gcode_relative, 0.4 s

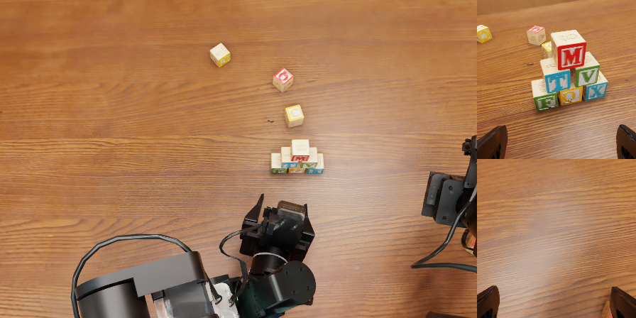R 239 -288 155, 56 -9 -82, -15 -99 0, 72. L 234 -25 76, 93 -22 -30, -25 -97 -6, 71. Camera 12 33 907, 35 2 -94, -1 -100 -2

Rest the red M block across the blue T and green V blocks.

T2 G91 G1 X0.0 Y0.3 Z0.2 A-0.2 B-0.3 C-0.2 S71.6
